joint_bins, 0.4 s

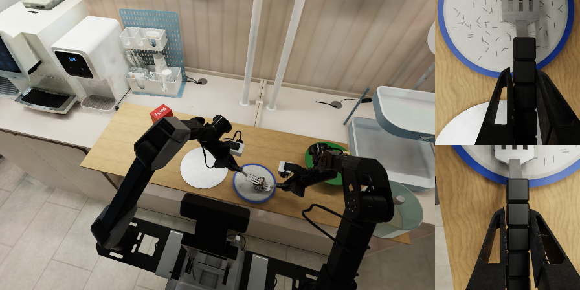R joints 10 125 -71 34 27 -77, 334 -194 104, 1 47 -88, 100 -6 -1, 16. L joints -31 137 -96 31 -37 57, 345 12 139, -5 -61 -79, -100 9 0, 16. Camera -95 -41 904, 56 15 -82, 26 -97 0

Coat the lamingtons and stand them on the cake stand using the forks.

128 128 128 128 128 128 0 142 123 150 122 124 144 0
